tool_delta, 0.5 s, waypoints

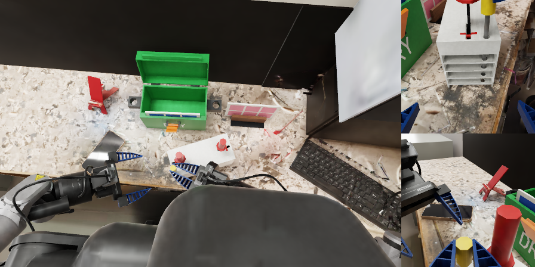R -71 749 95, -87 24 42, 44 1 90, 15. L -181 822 92, 87 41 27, 30 -1 -95, 102. Camera 914, 0 97 26, 100 0 0

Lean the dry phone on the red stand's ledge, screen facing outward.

R583498479501500500485 L500500500500500500501
